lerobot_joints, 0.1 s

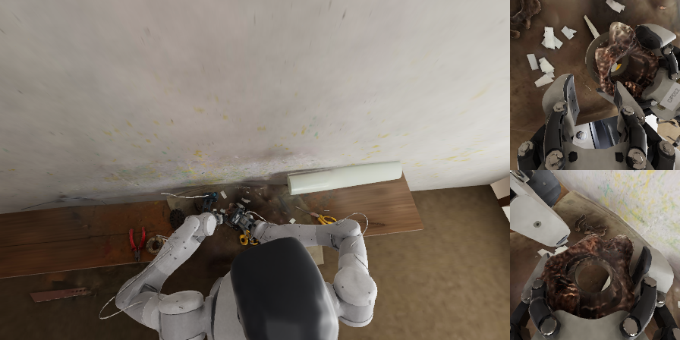R joints -44 -65 -12 -92 -33 29 -5, 391 129 163, 60 74 -31, 78 -62 3, 95. L joints 76 -45 -51 -119 31 38 -65, 372 169 203, 34 -25 -91, -12 -97 22, 44. Camera 66 23 1395, 40 -3 -91, -11 -99 -2
{"right_j1.pos": -44.1, "right_j2.pos": -64.7, "right_j3.pos": -12.4, "right_j4.pos": -92.0, "right_j5.pos": -33.4, "right_j6.pos": 28.7, "right_j7.pos": -4.6, "right_grip.pos": 75, "left_j1.pos": 76.0, "left_j2.pos": -44.8, "left_j3.pos": -51.5, "left_j4.pos": -118.7, "left_j5.pos": 31.3, "left_j6.pos": 37.9, "left_j7.pos": -64.9, "left_grip.pos": 35}

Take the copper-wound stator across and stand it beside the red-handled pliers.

{"right_j1.pos": -44.2, "right_j2.pos": -64.7, "right_j3.pos": -12.5, "right_j4.pos": -92.1, "right_j5.pos": -33.3, "right_j6.pos": 28.8, "right_j7.pos": -4.5, "right_grip.pos": 43, "left_j1.pos": 76.0, "left_j2.pos": -45.2, "left_j3.pos": -51.3, "left_j4.pos": -118.3, "left_j5.pos": 31.5, "left_j6.pos": 37.8, "left_j7.pos": -64.8, "left_grip.pos": 36}
